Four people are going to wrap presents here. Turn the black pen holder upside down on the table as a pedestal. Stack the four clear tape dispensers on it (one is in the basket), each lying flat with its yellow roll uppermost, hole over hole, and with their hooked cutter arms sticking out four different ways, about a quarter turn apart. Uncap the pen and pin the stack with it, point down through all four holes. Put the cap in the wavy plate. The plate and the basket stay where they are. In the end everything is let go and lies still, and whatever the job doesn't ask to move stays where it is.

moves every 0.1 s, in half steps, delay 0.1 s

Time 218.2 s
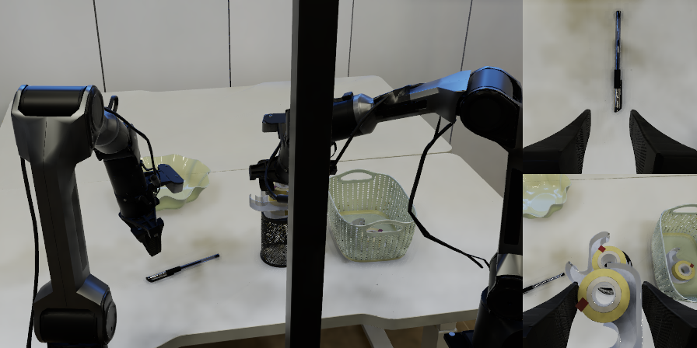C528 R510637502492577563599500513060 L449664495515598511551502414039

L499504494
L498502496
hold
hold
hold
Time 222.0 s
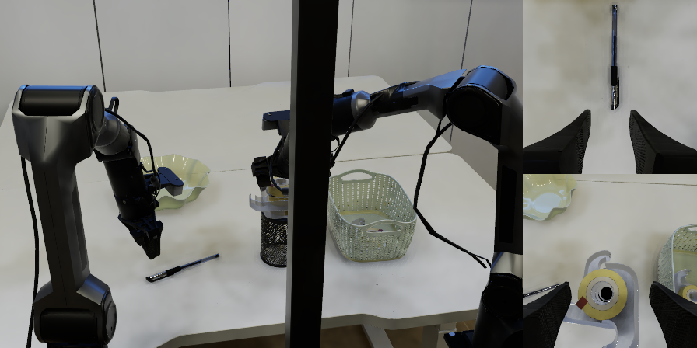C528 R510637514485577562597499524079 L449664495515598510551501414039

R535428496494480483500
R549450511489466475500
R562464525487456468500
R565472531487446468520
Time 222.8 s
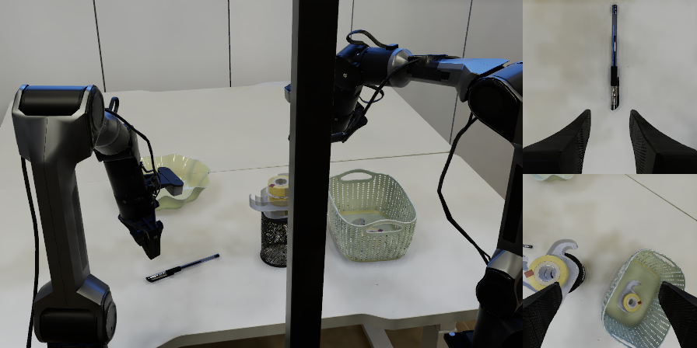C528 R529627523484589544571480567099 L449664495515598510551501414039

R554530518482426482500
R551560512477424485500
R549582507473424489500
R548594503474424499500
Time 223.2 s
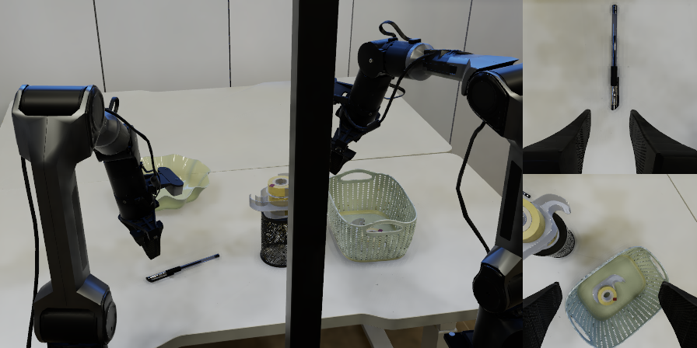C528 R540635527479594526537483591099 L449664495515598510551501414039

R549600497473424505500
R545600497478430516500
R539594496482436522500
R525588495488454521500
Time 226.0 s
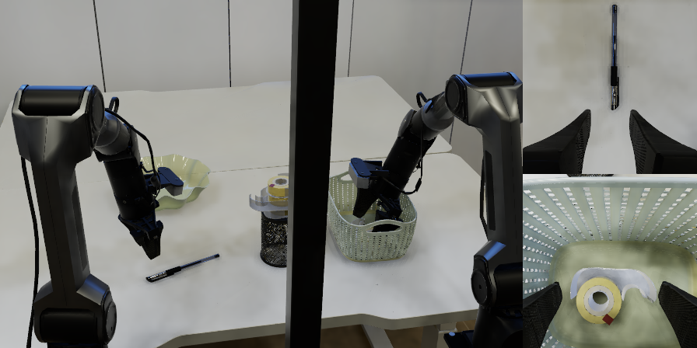C528 R551675527461592492485502599099 L449664495515598510551501414039

R498518502
R498508504
R498504504
hold
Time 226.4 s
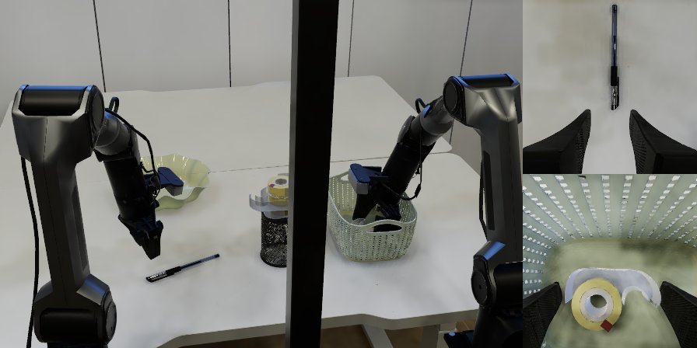C528 R551677527461592492485503599099 L449664495515598510551501414039

hold
R498500502502500498484
R498500502502500498484
R498500502500500500491
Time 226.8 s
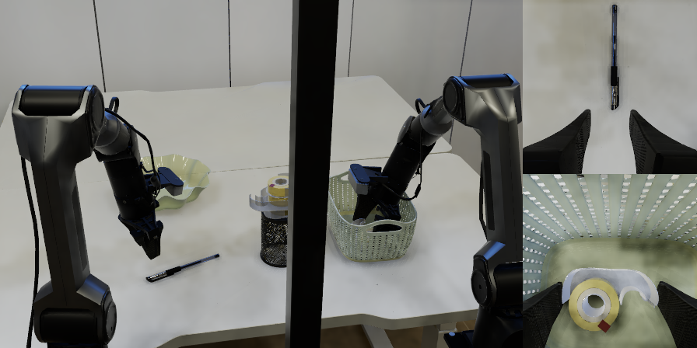C528 R551677527461592492485502599092 L449664495515598510551501414039

R500500502500500500491
R500500502500500500491
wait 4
R500492502
R498484504
R495464508502498500490
R493448507
R491422509506498501490
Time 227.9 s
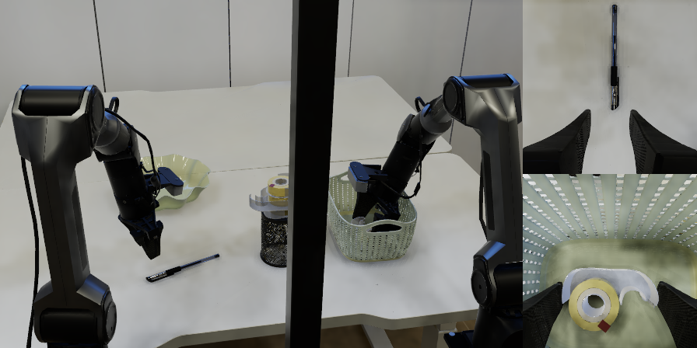C528 R551674528461592493486502599092 L449664495515598510551501414039

R489402511510498503490
R487380511517498506490
R485366510523498509490
R483356508527500509490
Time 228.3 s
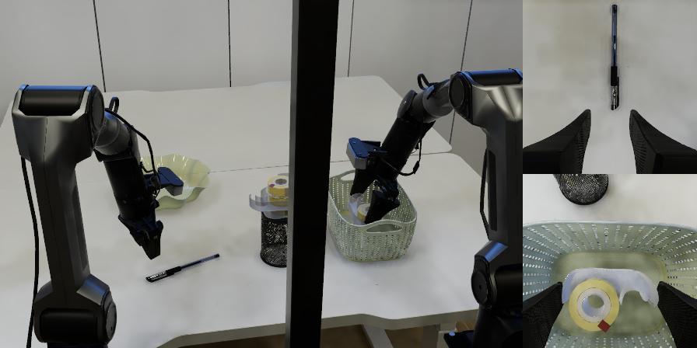C528 R549659531459591500486494599092 L449664495515598510551501414039

R481354506529500509490
R476370497519510506490
R473390487512520503490
R465420474496540500490
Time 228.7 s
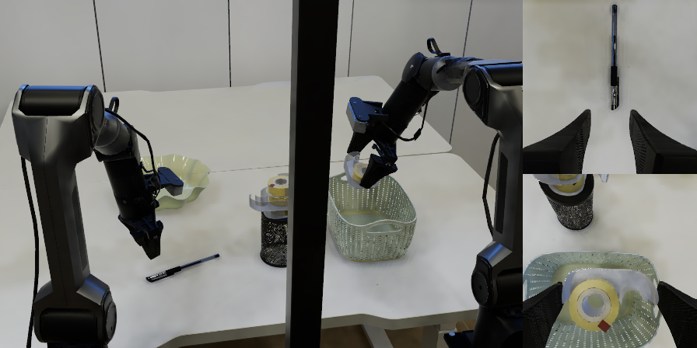C528 R545639532455589513491481598092 L449664495515598510551501414039

R461440468487554495490
R458456463483568494490
R458462463483574494490
R458466463486578498490
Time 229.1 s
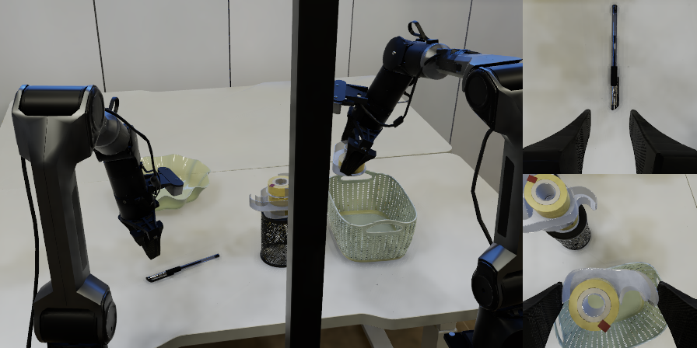C528 R536633525466592518528492596092 L449664495515598510551501414039

R459468465490580501490
R461474466492582501490
R463482468494582503490
R465486470500582504490
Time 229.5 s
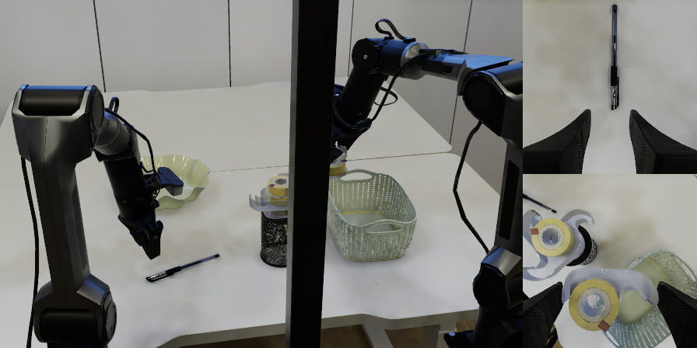C528 R529632519476594523562497578092 L449664495515598510551501414039

R467490470501582506490
R469490472505580511490
R471492473507576513490
R480494480507560509490
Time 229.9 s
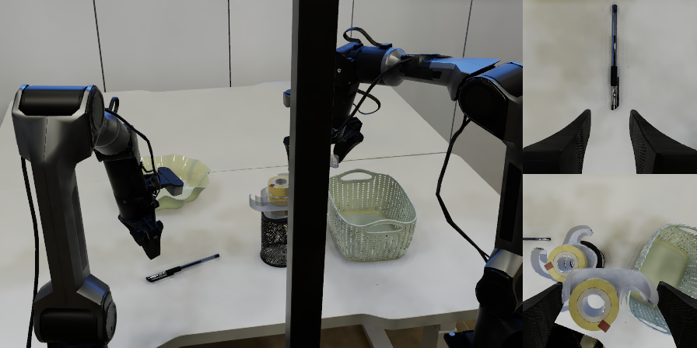C528 R522632513485593532590499544092 L449664495515598510551501414039

R489496487507544507490
R499498494506522503490
R506498501504510498490
R508498503
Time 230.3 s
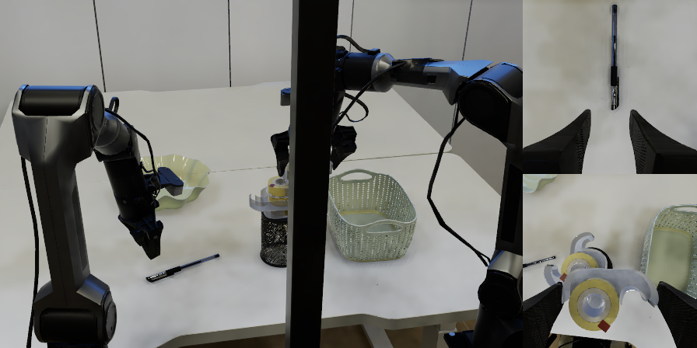C528 R520631511488592537596502527092 L449664495515598510551501414039

R506498503
R506498503
R508498503
R506498501
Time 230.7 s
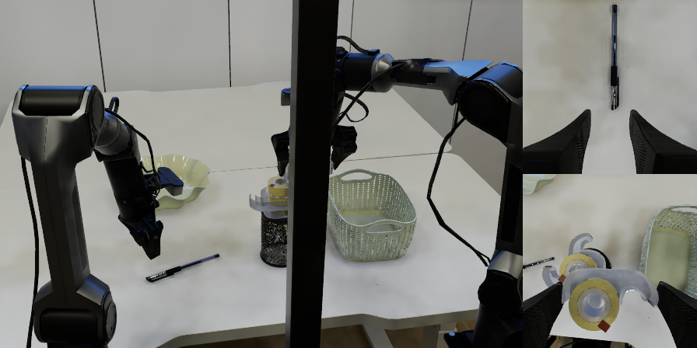C528 R520631512489592538596501527092 L449664495515598510551501414039

R504498500
R504500498
hold
hold
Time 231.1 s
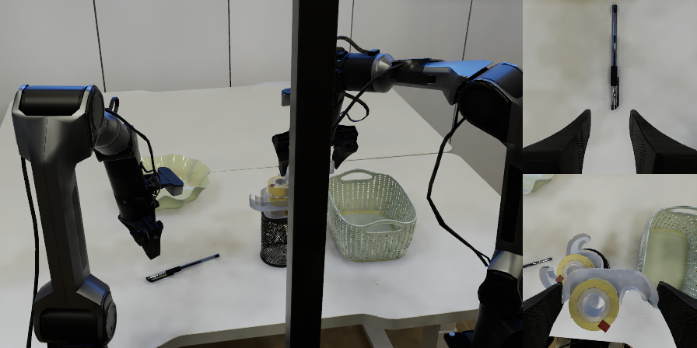C528 R521632512490592538596499526092 L449664495515598510551501414039

hold
R500496500
hold
L502514498
L505528494
R492496503 L507548495
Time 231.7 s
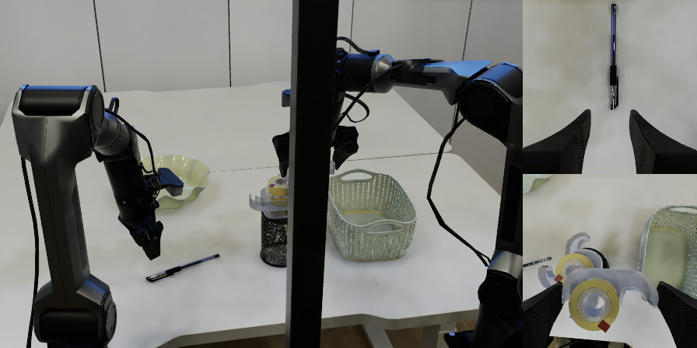C528 R521632512490592538596499526092 L449667494514599509551500414039

R485496506 L510564499
R468496517500500502490 L512568503
R453500527 L511564505
R451506529500500504490 L509548507
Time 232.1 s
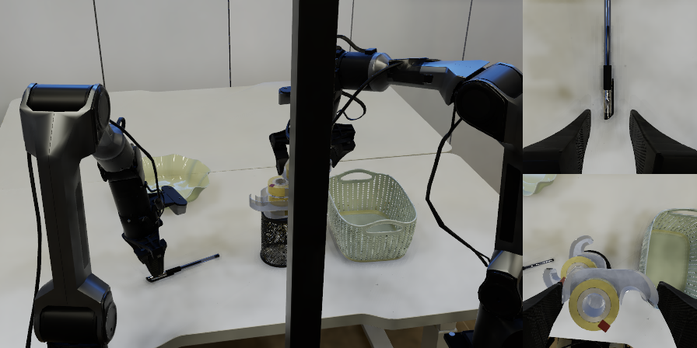C528 R517631514490592538596500527092 L450676493514599508551500414039

R455512525 L507536507
R468518517 L503522506
R477522512 L502512504
R483518506 L502506502500500498462
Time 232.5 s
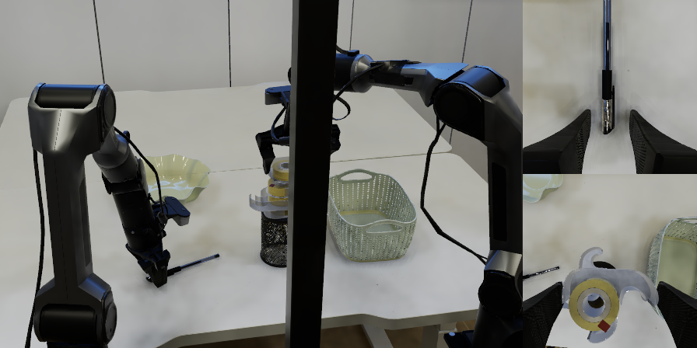C528 R513633516490592538596499526092 L451679494514599509551500414039

R485514506 L502506502500500498462
R487512505 L500506502500500500477
R490512503 L500506502500500500491
R492512501 L500506500500500500492
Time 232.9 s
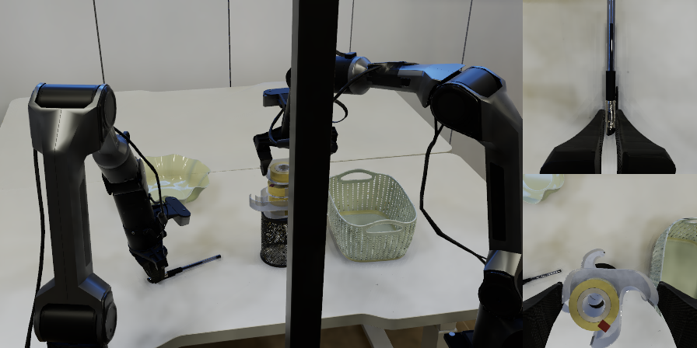C528 R512634517489592538596501526092 L451679494515598509551500414010

R492510501 L498504500500500500492
R492510501 L498504500
R494508501 L498504498
R496504502 L498504498
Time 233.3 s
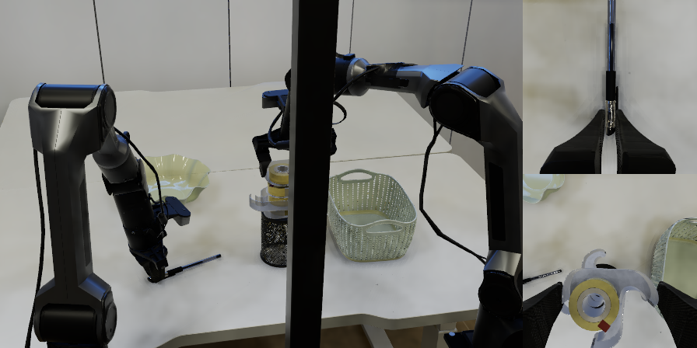C528 R512635517489592538596501527092 L451679494515598510551501414010

L498504498
L498504498
L498504498
L498504498
R500500500500500500514 L498504498
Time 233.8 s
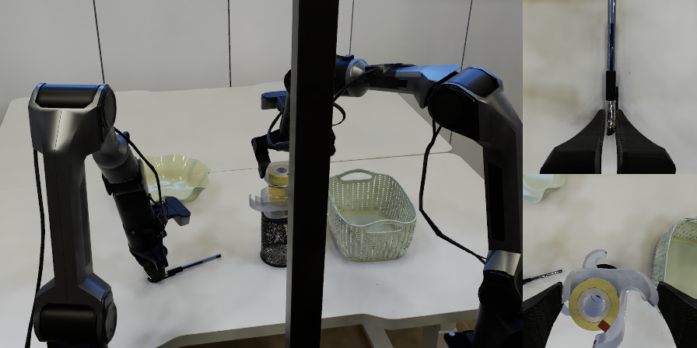C528 R511635517489592538596501527092 L451679494515598510551501414010

R500500500500500500508 L498504498
R500500500500500500506 L498504498
L498504498
L498504498
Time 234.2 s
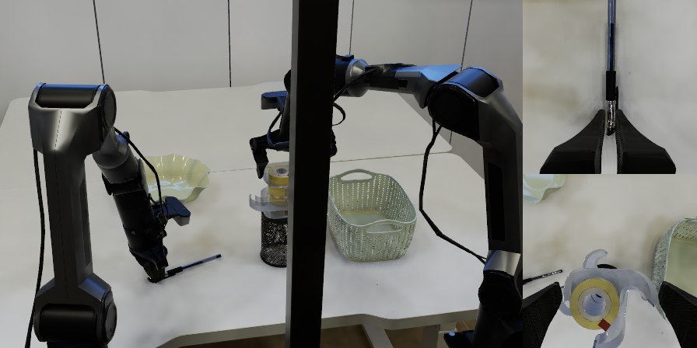C528 R511635517489592538596501527099 L451679494515598510551501414010

L498504498
R500490498 L500492498
R500482496 L500480498
R503462492504500502500 L504448500503496494491
R505444487506500505500 L510418503505490489491
R506430483505500509500 L527386511515480471491
R504422484505500511500 L543370515523470456491
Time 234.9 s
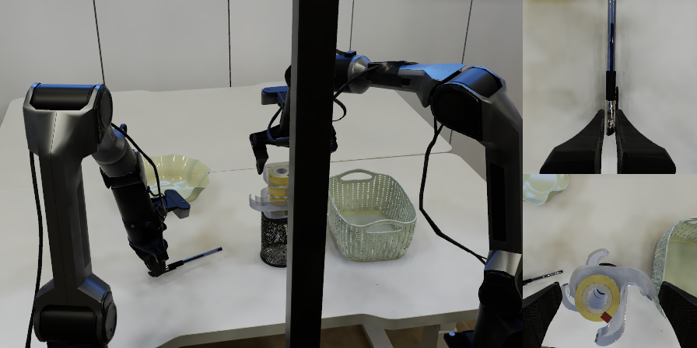C528 R511630516487591540596503527099 L453671494520597512555500416010

R487428487498498522500 L556358520532464443491
R471434487489496531500 L564354521535464435491
R441442490478492550460 L563356517535468435491
R420444495471490563460 L561358517535472435491
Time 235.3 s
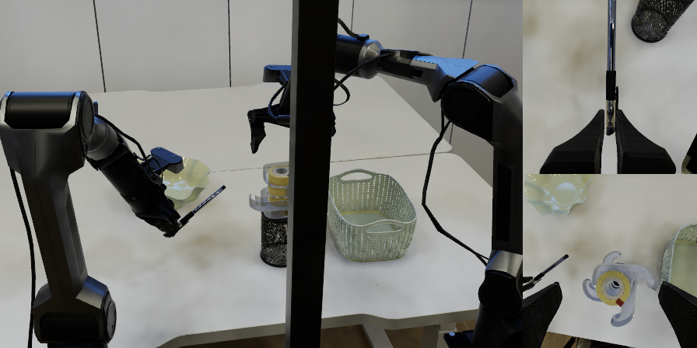C528 R506621514472590535594519527085 L462650498544582536571493430010

R403442504470490575460 L545386509529480451491
R394440511469492579479 L534412506522488462491
R416450513477496564492 L520446500514494479491
R438458513485498547500 L510466497509500489491
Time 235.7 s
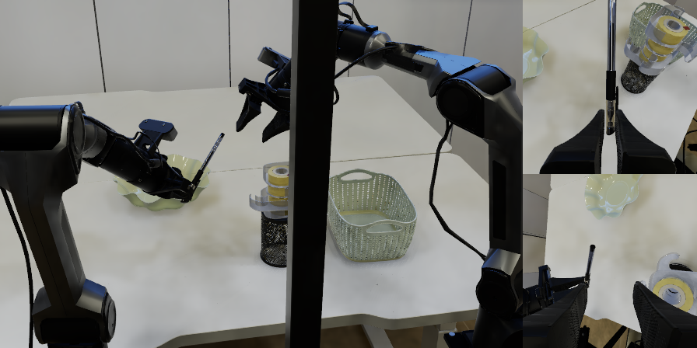C528 R491613514437576517577559522044 L468637501556566551576485436010

R467470510493498527500 L507478495505502494491
R485480508498498514500 L505480494
R495486506501500506500 L505482494
R499488506 L505482494
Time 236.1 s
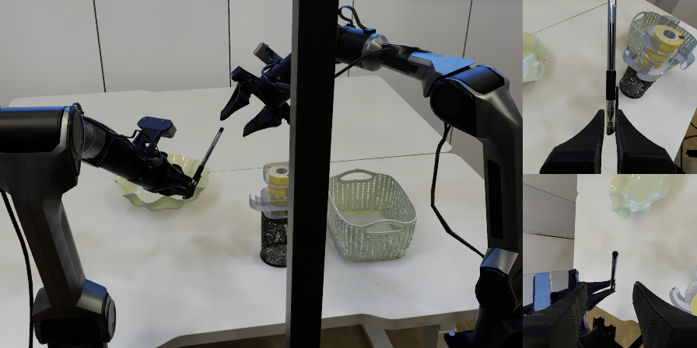C528 R487611515430570514571568519044 L468636500556565551576485436010

R501490506 L504484496
R501490506 L504488498
R501490506 L502492500
R500492504 L500494502
